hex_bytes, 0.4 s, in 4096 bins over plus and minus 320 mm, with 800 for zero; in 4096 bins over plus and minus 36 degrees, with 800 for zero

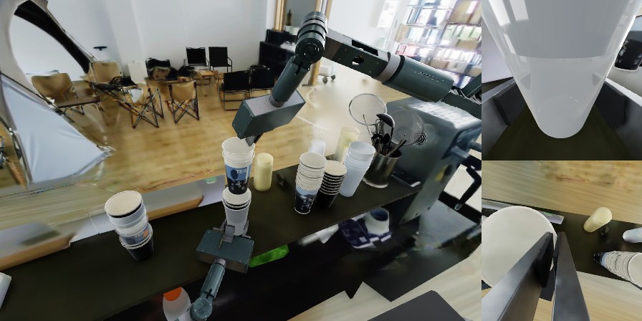R 32 309 536, -29 86 42, 82 0 57, 5. L -8 619 512, 28 7 96, 96 0 -28, 62. Base. Head -20 35. Camera 654, 0 58 82, 100 -1 0

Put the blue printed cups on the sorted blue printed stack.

7FA81B7FD7F07DA7F5FAF80080080080080080041B800800800800800
